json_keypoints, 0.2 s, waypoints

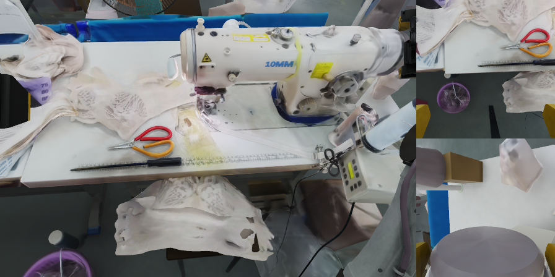R 515 -540 210, 58 -30 -76, -80 0 -61, 94. L 278 267 307, 49 -2 -87, -3 -100 1, 94. Camera 53 2 554, 55 -9 -83, -9 -99 4
{"right": {"points": [445.6, -503.9, 301.3, 560.2, -540.5, 244.9, 469.5, -540.4, 175.8]}, "left": {"points": [220.2, 269.7, 412.3, 276.7, 209.9, 308.1, 280.2, 323.8, 306.9]}}

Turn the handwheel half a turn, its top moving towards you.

{"right": {"points": [445.5, -503.7, 299.3, 560.6, -538.6, 242.9, 470.0, -539.1, 173.6]}, "left": {"points": [220.0, 269.7, 412.6, 276.7, 209.9, 308.4, 280.2, 323.8, 307.3]}}
